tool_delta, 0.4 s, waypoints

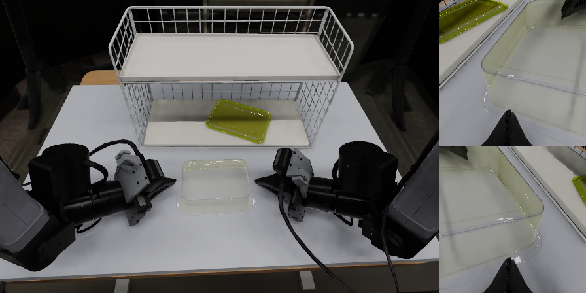R 94 441 262, -83 38 41, 37 -18 91, 0. L -89 438 257, 79 37 49, 46 19 -87, 0. Camera 464, 2 78 63, 100 -2 0

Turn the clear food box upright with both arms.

R501503500498500500501 L499499500500499500501
